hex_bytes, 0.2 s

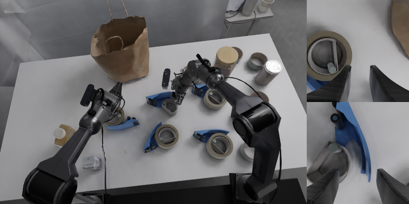R 47 784 401, -34 94 7, 19 0 98, 47. L -204 718 335, -16 89 43, 43 -33 84, 21. Camera 871, -5 91 42, 100 6 0

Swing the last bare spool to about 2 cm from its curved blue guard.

7DE8048998008008008EB800800800800800800CF0
